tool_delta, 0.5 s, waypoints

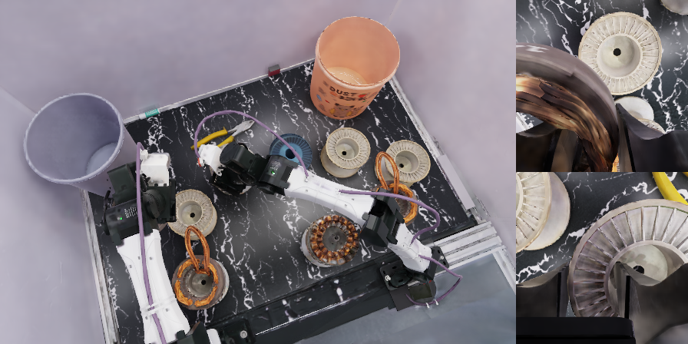R -92 924 274, -67 72 18, 26 1 96, 40. L -228 821 171, 2 90 43, 100 -2 -2, 34. Camera 1045, 0 95 31, 100 0 0

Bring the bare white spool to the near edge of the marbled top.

R496499498501498501460 L500500500500500500466
